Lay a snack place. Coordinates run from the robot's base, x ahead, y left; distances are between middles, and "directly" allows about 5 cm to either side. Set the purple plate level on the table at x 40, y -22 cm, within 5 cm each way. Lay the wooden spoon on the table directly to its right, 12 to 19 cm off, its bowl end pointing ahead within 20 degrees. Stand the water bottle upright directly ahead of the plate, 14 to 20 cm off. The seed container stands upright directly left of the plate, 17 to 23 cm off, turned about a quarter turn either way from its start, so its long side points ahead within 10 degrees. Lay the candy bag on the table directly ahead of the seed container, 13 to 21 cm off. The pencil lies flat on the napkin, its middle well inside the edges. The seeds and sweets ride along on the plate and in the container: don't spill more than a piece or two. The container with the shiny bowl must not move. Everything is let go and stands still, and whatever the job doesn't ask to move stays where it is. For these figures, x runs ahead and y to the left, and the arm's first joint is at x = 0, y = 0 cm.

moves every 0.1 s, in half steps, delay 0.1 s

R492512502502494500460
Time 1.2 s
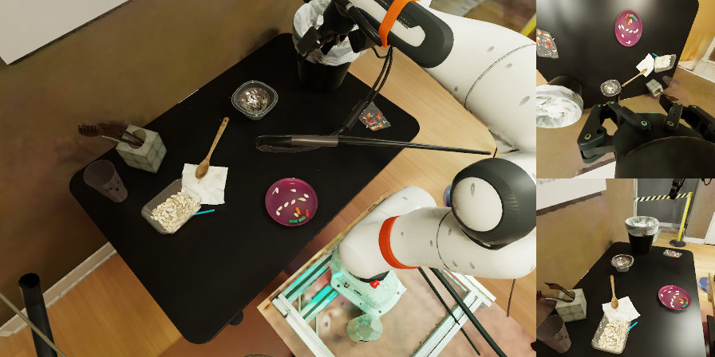C563 R529665415461592505426472439089e590608296

R484522502502486498460
R460556508506468496460
R438584514510452494465
R414618522514434492474
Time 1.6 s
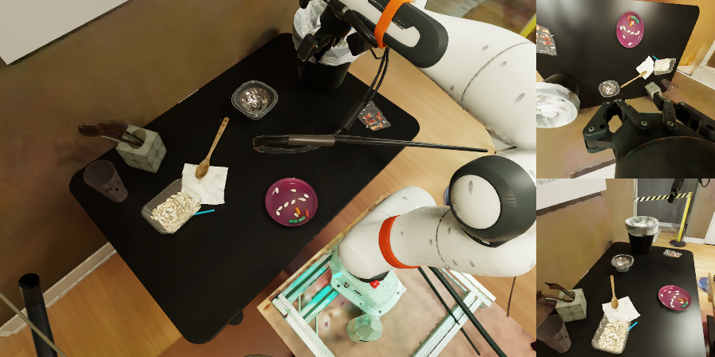C563 R525670415463593502433475430056e588608300

R398640527516422492485
R390652529516414492495
R388656531516412492500
R388656535518410490500
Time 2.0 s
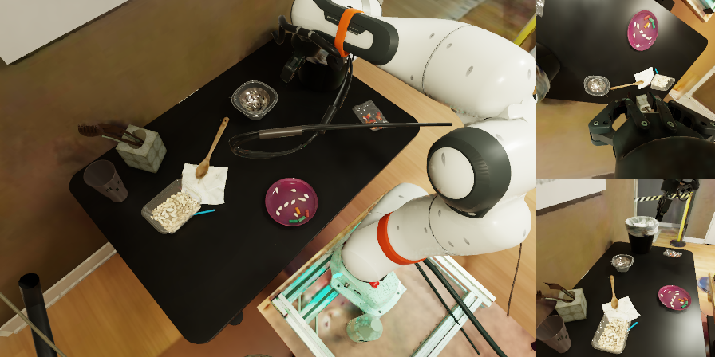C563 R511692417468595495466484407041e579606312

R388654537518410490500
R388650541518410490500
R386646545518410490500
R386648549518410490500
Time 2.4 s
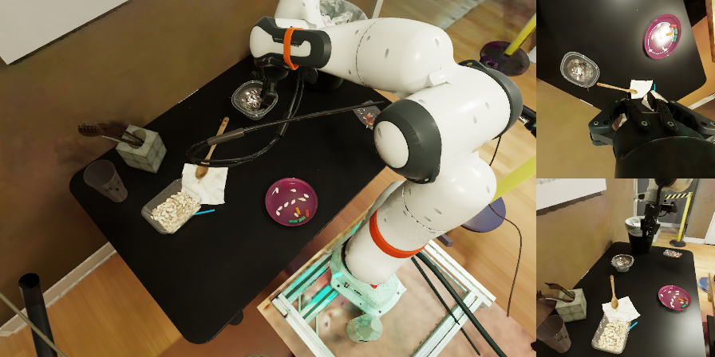C563 R495715418478597490510492401041e561608326

R382650549518408490500
R380652547518408490500
R378654547518408492500
R376654547518410492500
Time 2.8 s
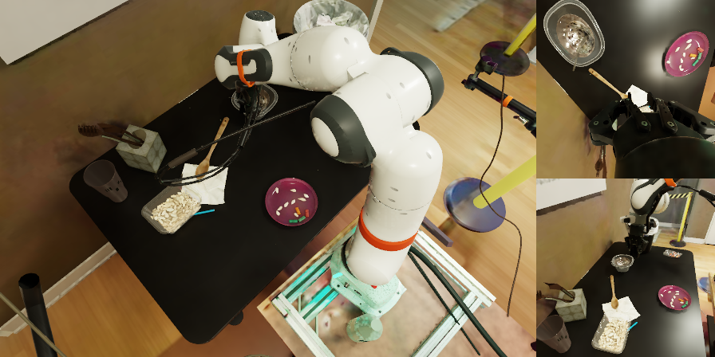C563 R480738422489599490553498415041e540616337

R376654547518410492500
R378652547518412492500
R384650549518414492500
R398638547514428492500
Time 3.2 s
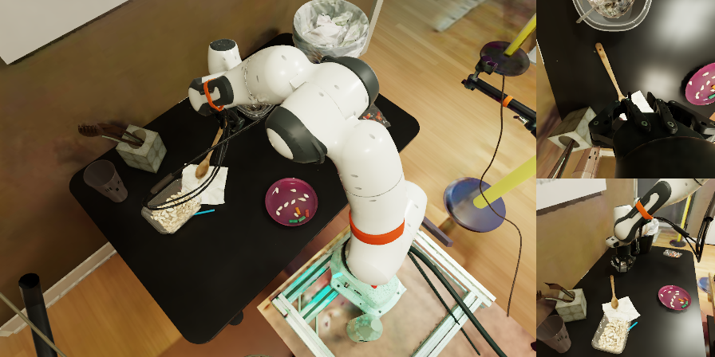C563 R464761425497600495584500446041e523630346

R410626545512442494500
R428604542508462498500
R440586540506478500500
R456558534504488502500
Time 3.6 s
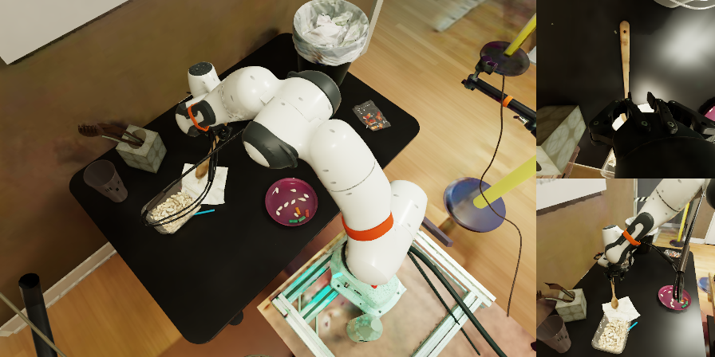C563 R453779427501600498594499467041e513644351

R466538530504494502500
R476518524502496502500
R480504520
R484498516
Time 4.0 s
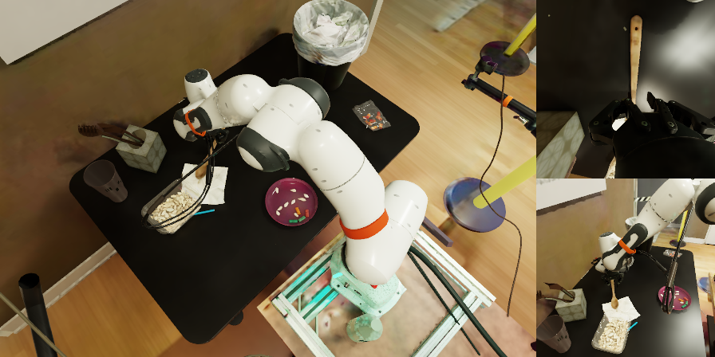C563 R450784429501600499595499468041e511650354

R488496512
R492496508
R492498506
R494498504
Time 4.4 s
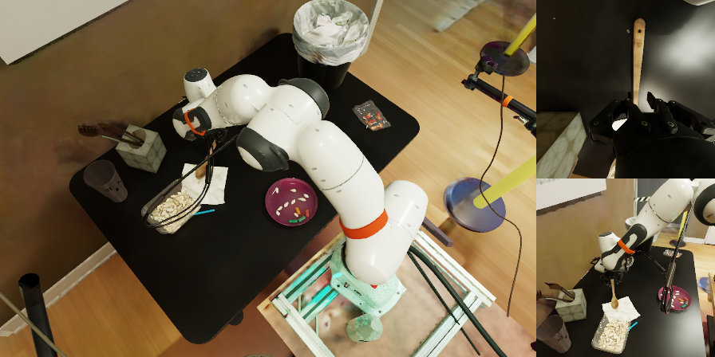C563 R450784430500600500595499468041e511651354

R496500504
R496500502
R496498502
R496498502
R496498502
R496498502
R498498502
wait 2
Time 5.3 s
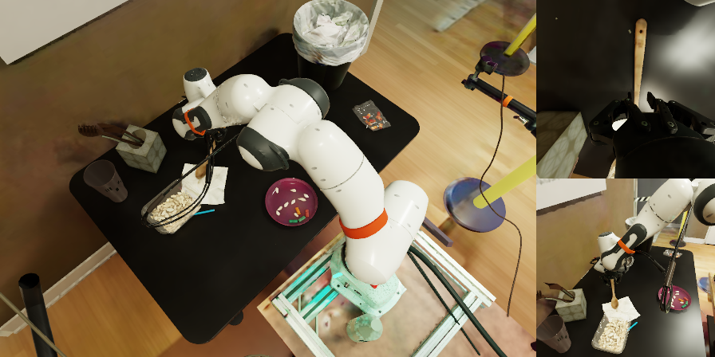C563 R449783431500600500595500469041e511652355

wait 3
R500510500
R500518498500498500500
R502536498
R502548498
R500548502502498500500
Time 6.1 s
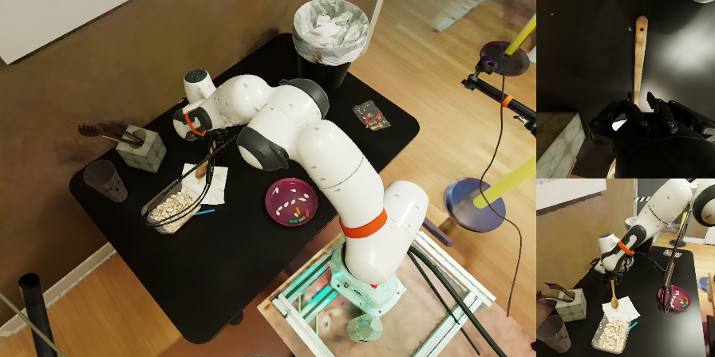C563 R450787430501600499595499470041e510653355

R498542506
R494530508
R492520510
R492510510
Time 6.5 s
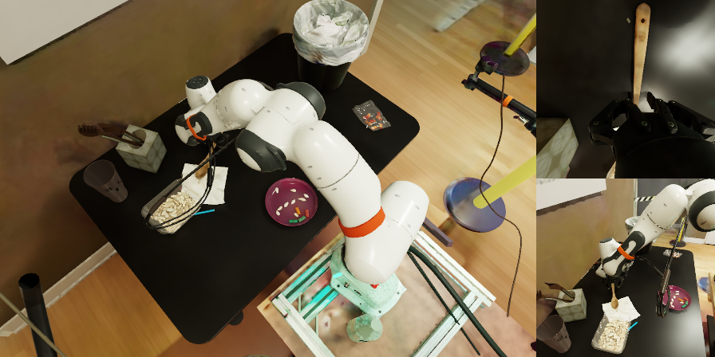C563 R450792429502600498595498470041e509656356

R494504508
R496504508
R496504506
R496504506
R496504506
R496504506
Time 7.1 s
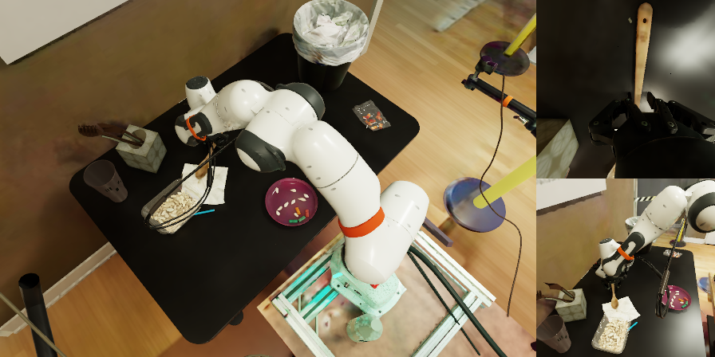C563 R450792430501600499595498470041e509657357

R498504504
R500504502
hold
R502504500
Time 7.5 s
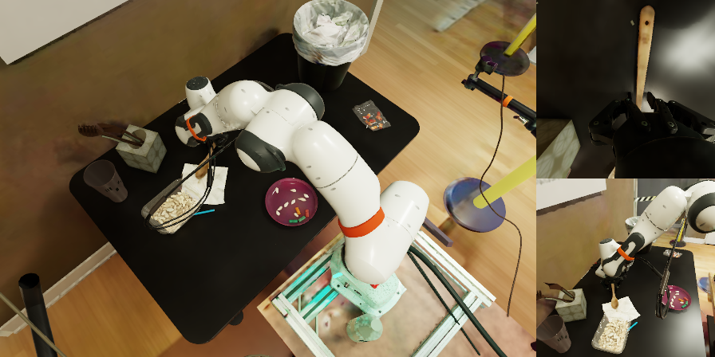C563 R449793431501600500595499470041e509657357

R502504498
R502504498
R502504498
R504504498
R504504498
R504504498
R504504498500500500460
R504502498500500500460
R504504496500500500463
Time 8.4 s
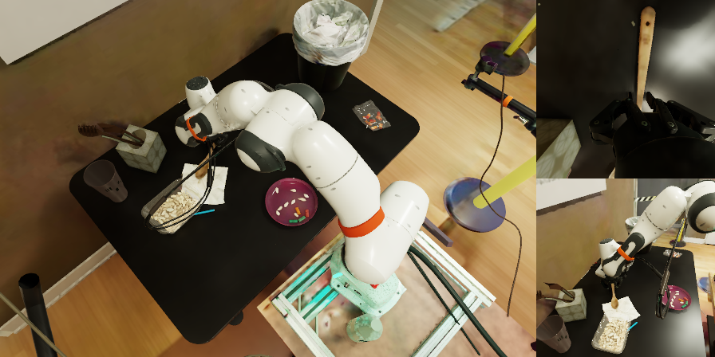C563 R449792431500600500596500470028e509657357

R508500494498500500473
R506500492498500500483
R506500492498500500486
R506500492498500500486
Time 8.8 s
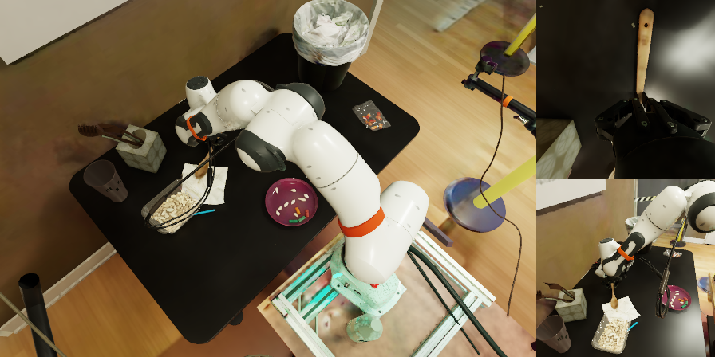C563 R449792431500600500596500470014e510656357

R506500492498500500486
R506500492
R506500492
R506500492
R506500492
R506484492
R506470492
R516444482
R524418470
R542400448
R558394428
R564400416
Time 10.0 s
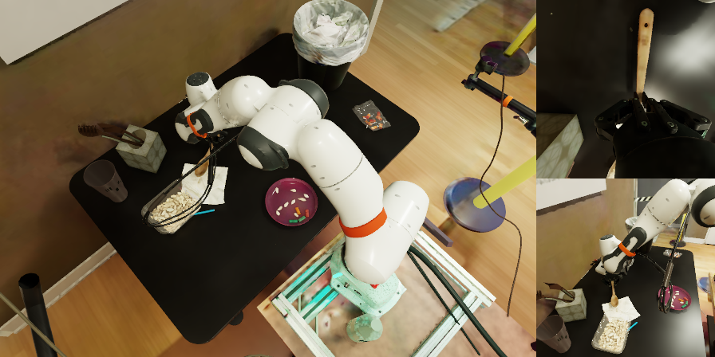C563 R451784429500600501596501470014e512650354

R566412414
R556430428
R548446442
R538462460
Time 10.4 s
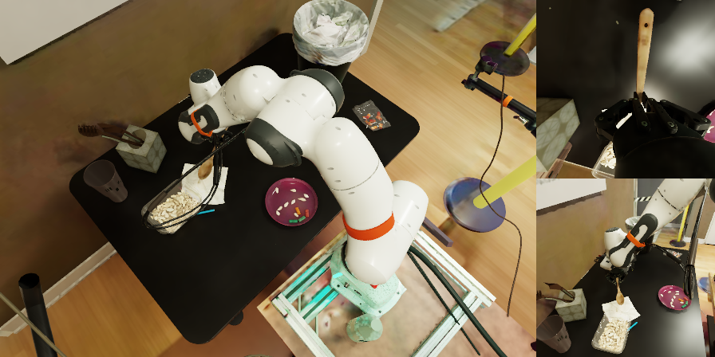C563 R456776421500600499596500471014e516639350

R528472474
R522478482
R518480486
R516478488
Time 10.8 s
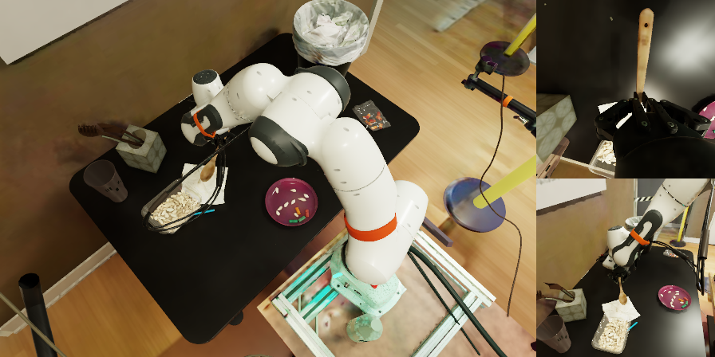C563 R458775419500600499596500471014e518636349

R514478488
R512476488
R512476488
R512476488
R514478488
R514478488
R512480490
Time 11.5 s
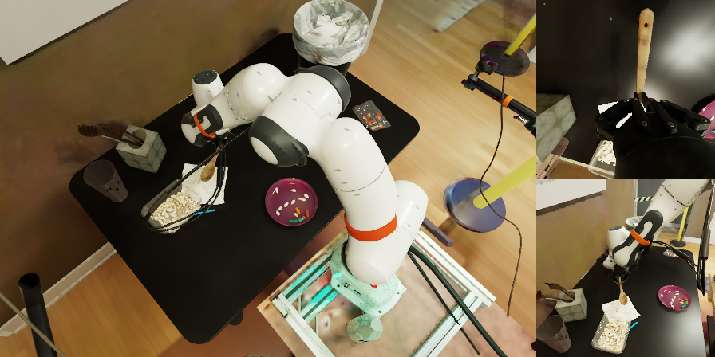C563 R458774419500600499596500471014e518636348

R510482492
R510484492
R510486492
R510486492
R510486494
R510486494
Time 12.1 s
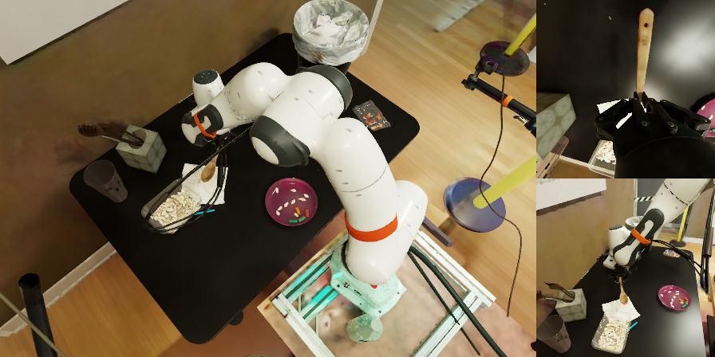C563 R459774418500600499596500471014e518635348

R508488494
R506490494
R506492496
R504492496
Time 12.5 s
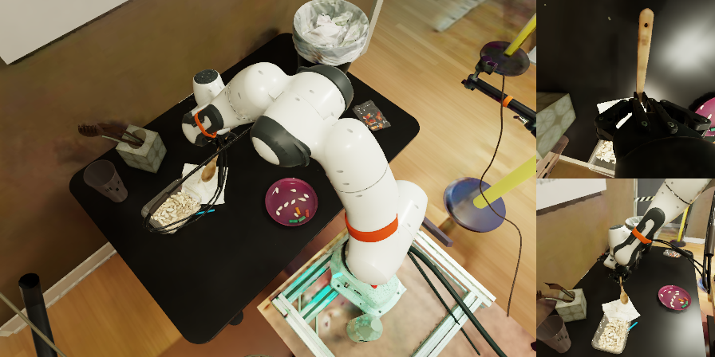C563 R459773418500600499596500471014e519635347

R504492496
R504492496
R504492496
R506492498
R504492498
R504494498
R502496498
R502498498
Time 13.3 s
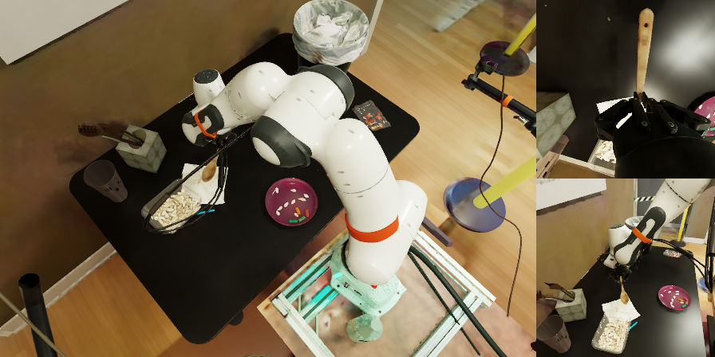C563 R460772418500600500596500471014e519634347

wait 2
R510472500500504500490
R518446504500508500490
R556432512500528500490
R594426517500546500490
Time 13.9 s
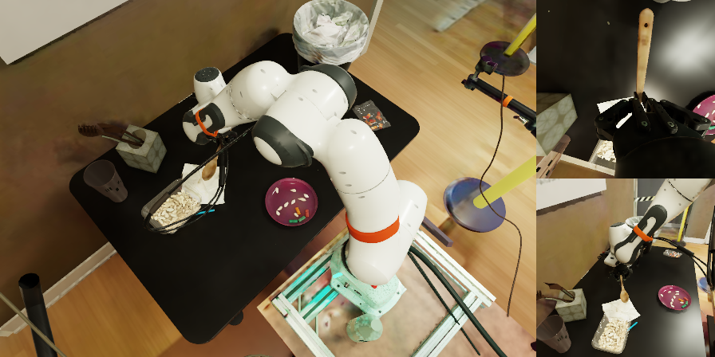C563 R461768420499600501594501467014e521631346

R640446521496566498490
R668466523494580498490
R678484523494590500490
R678494525496594504490
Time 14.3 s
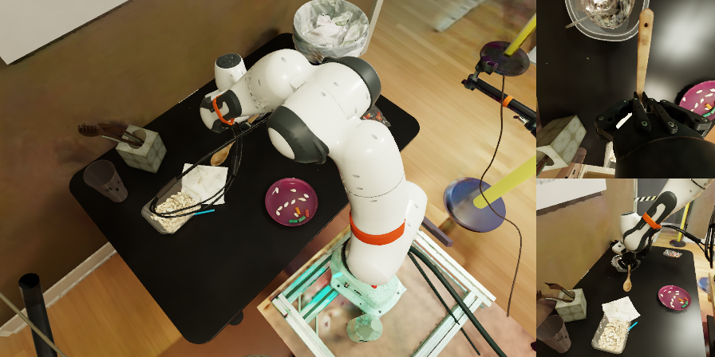C563 R484762426502600501577499436014e529624344

R672496529498596506490
R666496531498596506490
R662494533500596506490
R660494537500596506490
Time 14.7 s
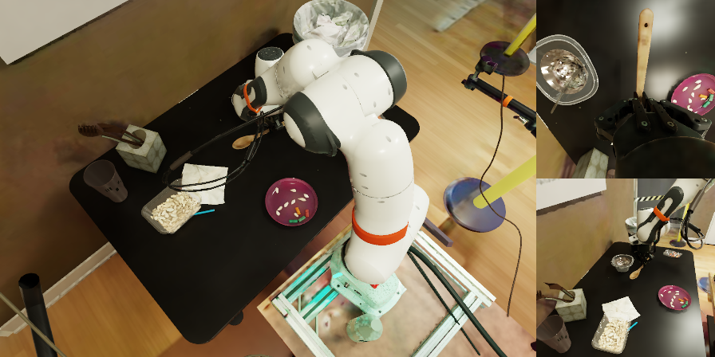C563 R512762431503600500539499408014e536621345

R658494539502596506490
R658494543502596506490
R658494545502596506490
R658494547502596506490
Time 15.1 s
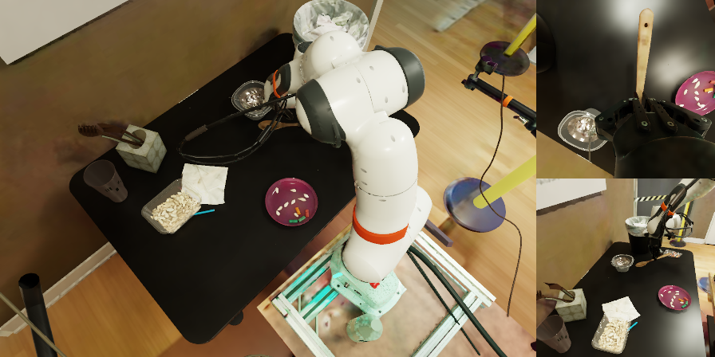C563 R539762436502600500491500400014e543620348

R656498549502594506490
R652504551502590504490
R632518547500580502490
R614530549498570502490
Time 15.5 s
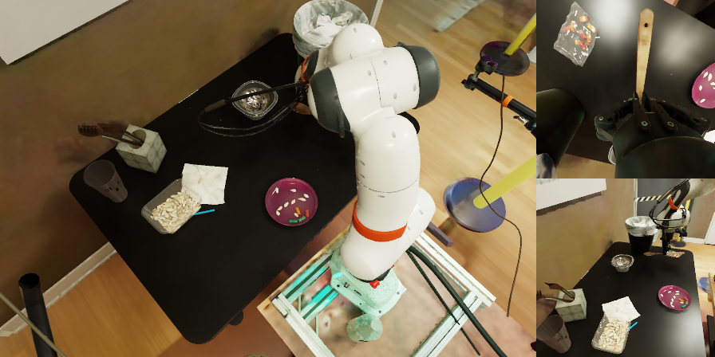C563 R564760441501600501448501415014e548620352

R582548548498554502490
R558562544498542502490
R530578538498526500490
R510590534498516500490
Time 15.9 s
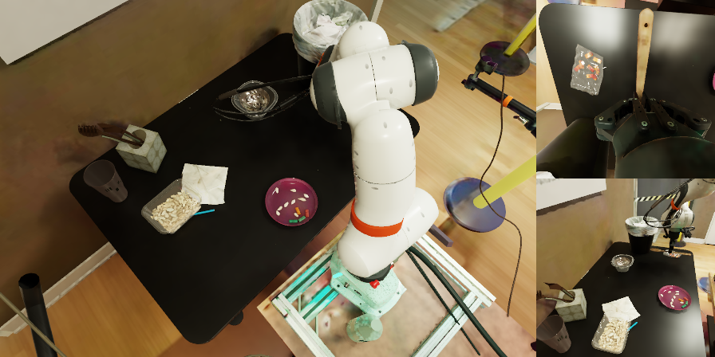C563 R577766443500600500429500429014e548624358

R498598532498508500490
R496602532
R498598532
R500592532
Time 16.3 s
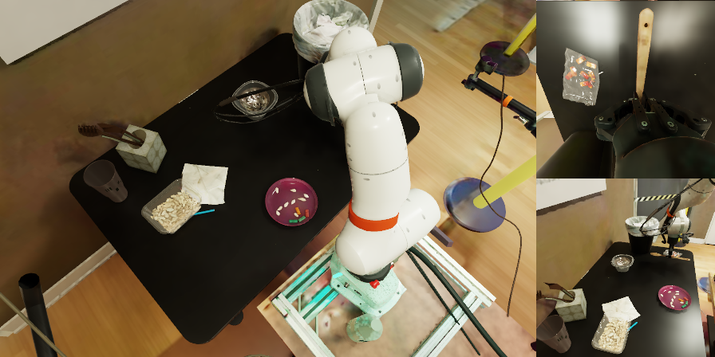C563 R577778443501600499426500432014e547631365

R500576532
R500564532
R498554530
R498546530504498504490
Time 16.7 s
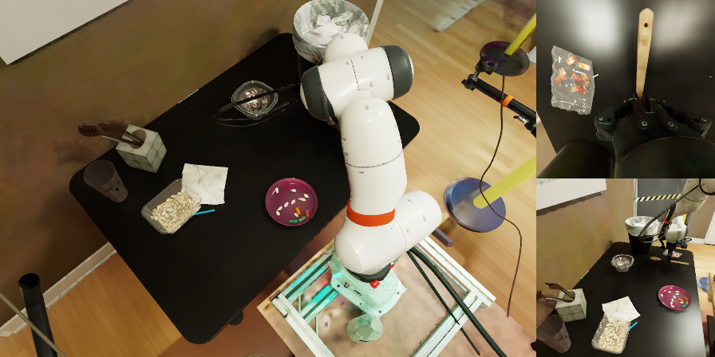C563 R577786444502600498426500433014e546637370

R496538528504498504490
R496534526504498504490
R496526526
R496522524
